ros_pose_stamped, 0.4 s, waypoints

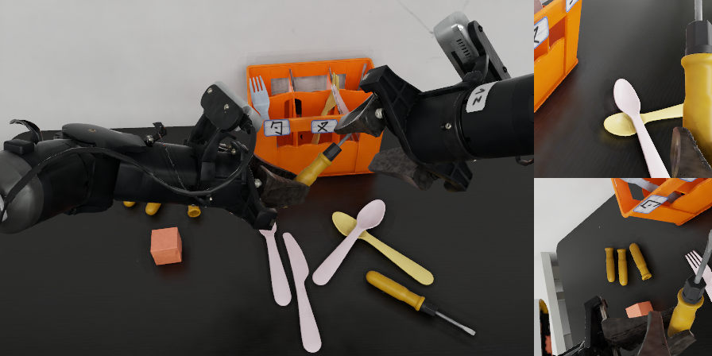R 359 -52 222, 53 55 -65, -23 -64 -73, 52. L 358 22 156, 26 -83 -50, -88 -41 22, 17. Camera 22 38 557, 66 2 -75, -1 -100 -4
right_pose: {position: {x: 0.3593, y: -0.0516, z: 0.2223}, orientation: {x: -0.881, y: 0.219, z: -0.208, w: 0.364}}
right_gripper: {position: 0.0518}
left_pose: {position: {x: 0.3579, y: 0.0225, z: 0.1556}, orientation: {x: 0.758, y: -0.417, z: 0.363, w: 0.346}}
left_gripper: {position: 0.0170}

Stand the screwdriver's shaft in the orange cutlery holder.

right_pose: {position: {x: 0.3633, y: -0.0527, z: 0.2213}, orientation: {x: -0.881, y: 0.220, z: -0.208, w: 0.362}}
right_gripper: {position: 0.0525}
left_pose: {position: {x: 0.3590, y: 0.0247, z: 0.1598}, orientation: {x: 0.757, y: -0.417, z: 0.368, w: 0.344}}
left_gripper: {position: 0.0000}
